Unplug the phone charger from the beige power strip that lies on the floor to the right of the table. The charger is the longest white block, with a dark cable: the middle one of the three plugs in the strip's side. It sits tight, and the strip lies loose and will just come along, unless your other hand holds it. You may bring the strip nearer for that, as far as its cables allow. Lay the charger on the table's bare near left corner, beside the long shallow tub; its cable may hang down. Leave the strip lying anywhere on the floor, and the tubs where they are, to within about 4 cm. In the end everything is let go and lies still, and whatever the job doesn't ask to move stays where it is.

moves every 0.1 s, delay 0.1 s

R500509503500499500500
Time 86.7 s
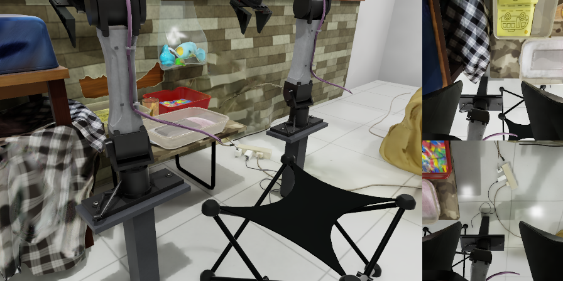C524 R538527560470590532574501567087 L425527459471590533574499567087

R500518505500498500500
R501532509500495500500
R503538510501493501500
R504548512501490501494
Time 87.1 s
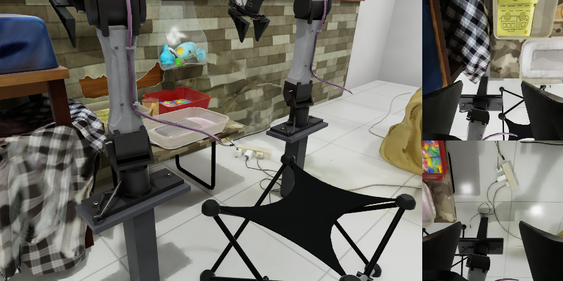C524 R537536563471591530573501568087 L425527459471590533574499567087

R503556513501488502494
R503563515501486501494
R503565515500485501500
R502566516500485501495
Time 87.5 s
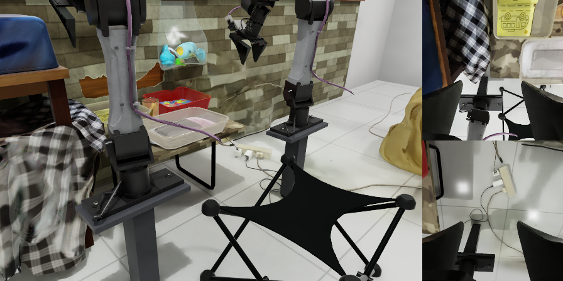C524 R539558570469591528567500574080 L425527459471590533574499567087

R501570517499485501500
R501573516498485501495
R501573516497485501500
R501572516498485501500
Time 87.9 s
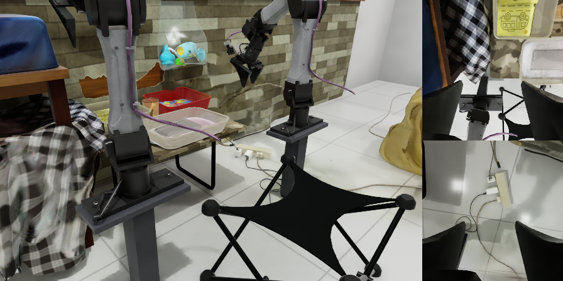C524 R540583577466591525557499582075 L425527459471590533574499567087

R500573516498485501500
R500573514498486501495
R500573512498487501495
R501573509498489501500
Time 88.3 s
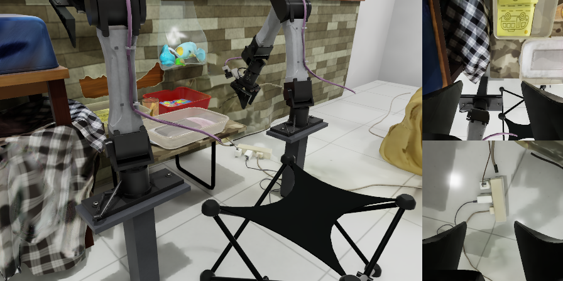C524 R540608584464591519547500588071 L425527459471590533574499567087

R500573508498490502500
R500565505498491502500
R499557506499493502500
R496540511502494503500
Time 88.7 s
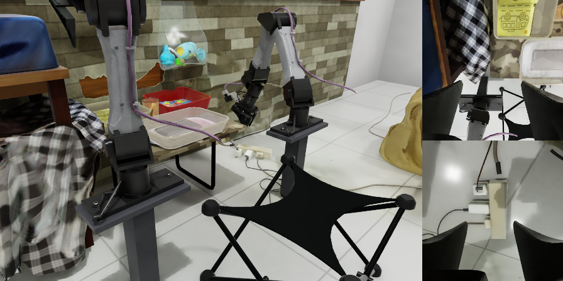C524 R542634584465593513539503592069 L425527459471590533574499567087

R494528516503495504500
R494512516503497504500
R494502516503498504500
R494497515503499504500
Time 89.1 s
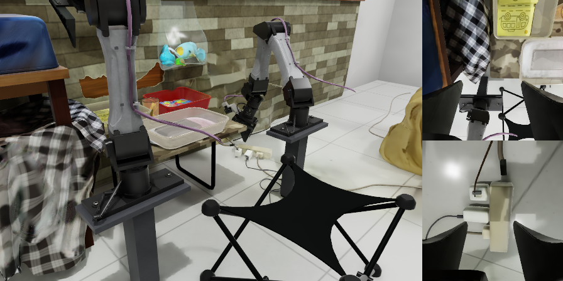C524 R542644584465593510536503593069 L425527459471590533574499567087

R494496515503499504500
R494497513503499504500
R494497513503499504500
R496498510502499503500
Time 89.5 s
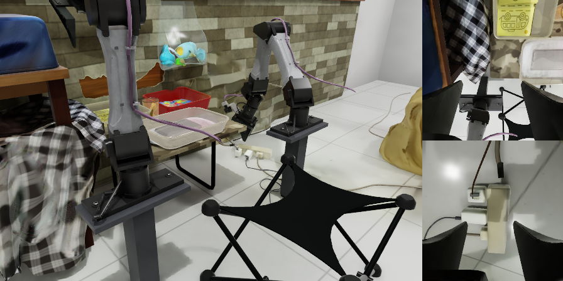C524 R542644585463592512536503593069 L425527459471590533574499567087

R497499505
R499500502
hold
hold
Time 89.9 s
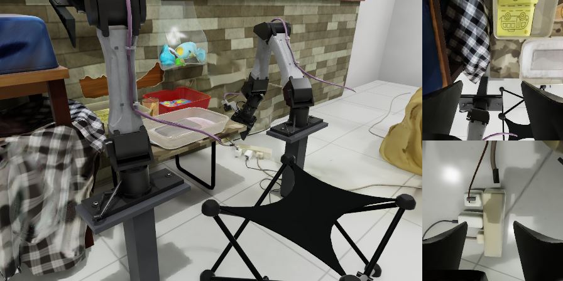C524 R541644587461591512535502594069 L425527459471590533574499567087

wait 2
R502510501
R504520502500502500500
R506530501
R507534499499503500500
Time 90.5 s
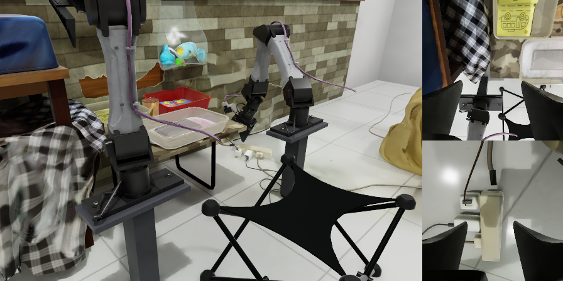C524 R541648588461591513535501594069 L425527459471590533574499567087

R505530499
R503525499
R501517500
R500513501
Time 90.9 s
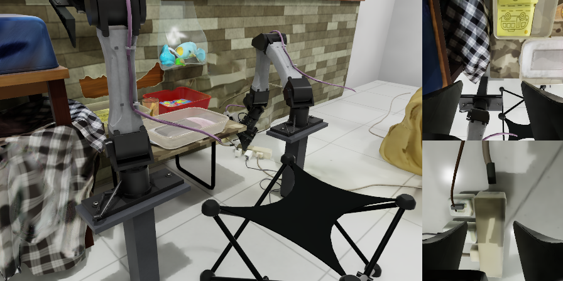C524 R543658588461591513537502593069 L425527459471590533574499567087

R499509501
R499508500
R500505499500500499460
R501503498500500499460
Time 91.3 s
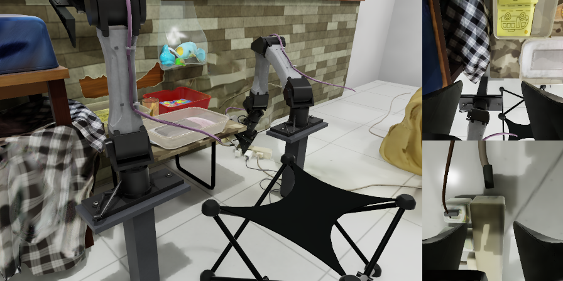C524 R543661588461591514537502593061 L425527459471590533574499567087

R501501499500501499460
R501501499500501499460
R501501499500501499460
R501501499500501499460
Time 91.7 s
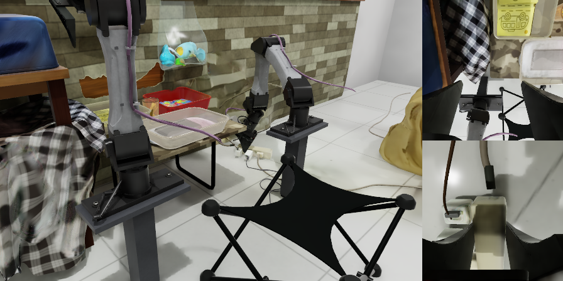C524 R543661588461591513537502593042 L425527459471590533574499567087

R501501499
R501501499
R501501499
R501501499
R501501499
R501501499
R502501498
R502501498
R502496498 L508503505502500498500
R502491497 L516506510503500496500
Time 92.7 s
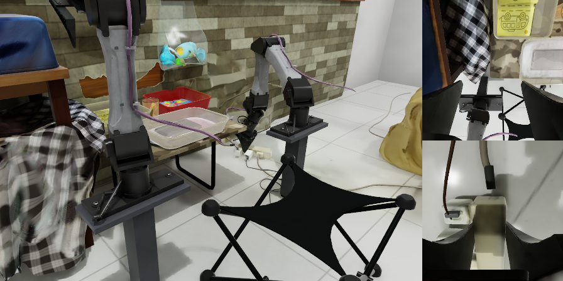C524 R543661589461591514537502593042 L425527458471590533574499567087

R502483496 L531510520507500493500
R501474495 L541510526510499490500
R500462497500499500490 L555512532513498486493
R496450503501498502490 L563512536516497484493
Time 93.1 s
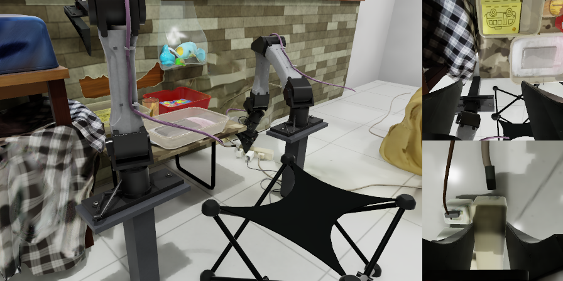C524 R544661585463592511538504592042 L434533466477590536576493565086

R493440508503496504490 L569514538516496481492
R491435508504494506490 L570515536516495479500
R489432505503492508490 L570516536515495478494
R487430502502490510490 L570515535514495478500
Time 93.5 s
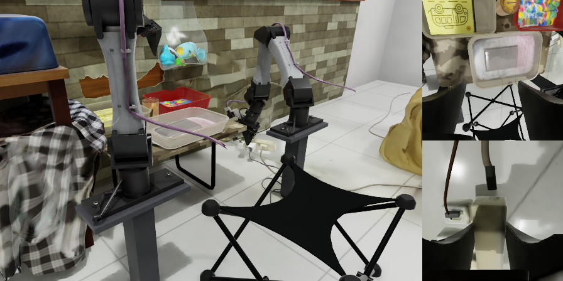C524 R545648582464593507536507593042 L455540480491585552574471561076

R486429501502488513490 L570514535513495478495
R486429501503487515490 L569515535513496478500
R486429501503487515490 L568518535512496478494
R486430500503486516490 L568524535509496479500
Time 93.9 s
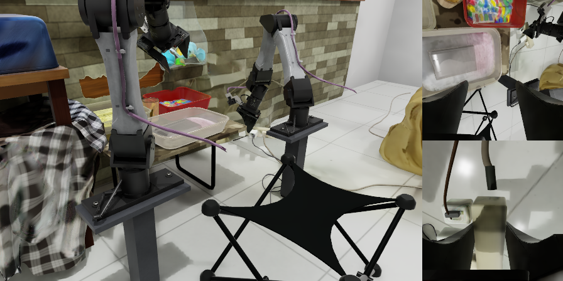C524 R545632578459591498527514595042 L477546495507573567565445553070

R484429502504486516490 L567527535507497479494
R483427506505486517490 L565527536507497480500
R482426507506487517490 L562527538507497481500
R482426505506487518490 L560528539507496483500
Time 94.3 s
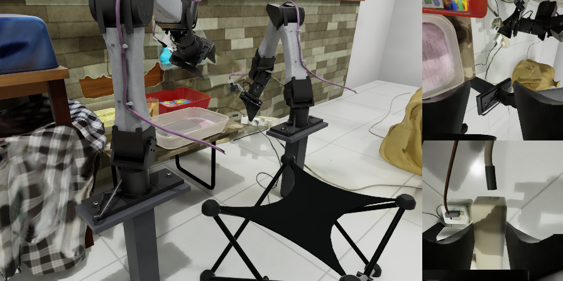C524 R544616573453587486514523596042 L501554509522560577551426543063

R481428501506487518490 L556531542506496485500
R480430499505487518490 L553532544505496486500
R479435498505488517490 L551528549506496488495
R479439497506489517490 L551515555509496488495
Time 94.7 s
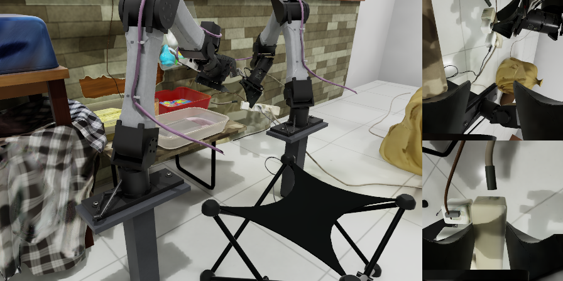C524 R542600569448582476500529596042 L520568522530551581539416538062

R480445496506491516490 L546505554510497489500
R480449495505492515490 L540503550509497490500
R482454497505494514490 L530500541507497492500
R482458497505495513490 L525497533506498494500
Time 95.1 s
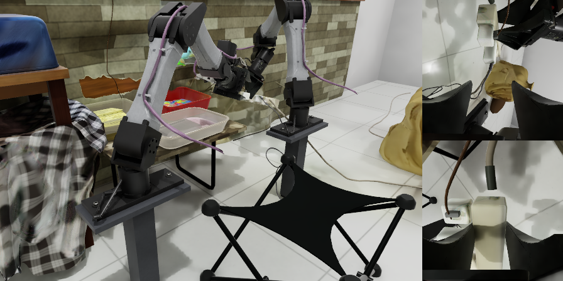C524 R540591566445577470490530595042 L534577538533543584531411533059

R484465499505496511490 L516490521505498495500
R485469500505498510490 L510485514505498496500
R486472501505499509490 L507483509505498497500
R487473501505500509490 L506484509505499497500
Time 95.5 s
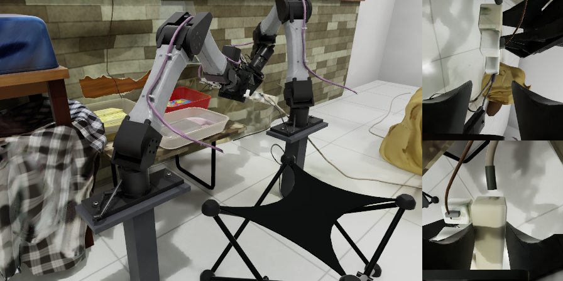C524 R539588565443576468486530595042 L538580543533541585528410533059

R487473501505500509490 L506486508504499498500
R488473501504500509490 L506486507504499498500
R489477500503500507490 L505489505503499498500
R491486501502500506490 L503495503
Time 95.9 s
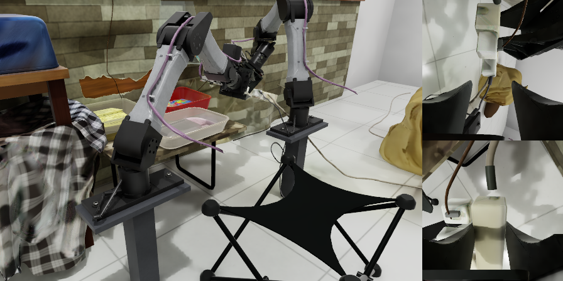C524 R538584565441575470485527595042 L539577544533538586527408530059

R495493500501500503490 L501499502
R498498500
hold
hold
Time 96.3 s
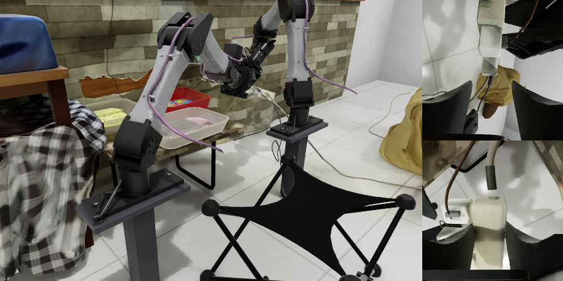C524 R536581565438573471484525596042 L540576545533537587526408530059

hold
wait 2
L503504507501501503500
L505508514501502505500
L507512517501503506500
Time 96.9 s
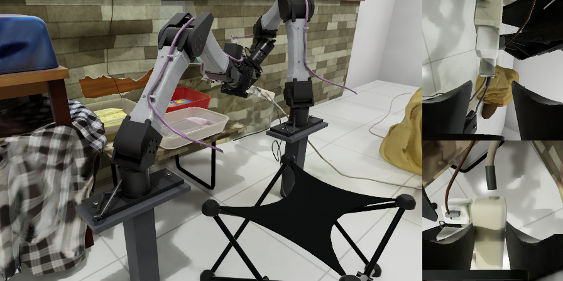C524 R536581565438573471484525596042 L541575547533536587525408528059

L506517515500503507500
L504515512499502506500
L503512510499502505500
L502507507500502504500
